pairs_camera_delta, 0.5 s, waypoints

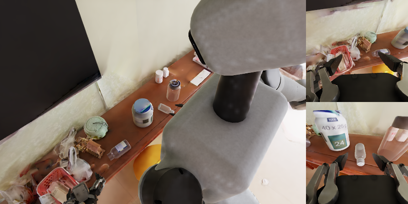R 129 48 1110, -81 -17 56, 50 -70 51, 76. L -278 314 694, -46 -19 87, 82 -46 33, 100. Camera 995, 0 -58 -81

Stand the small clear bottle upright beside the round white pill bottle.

R: position x=-48 y=+0 z=+51 rotation rx=+0.3 ry=-0.4 rz=+0.1 grip=+1
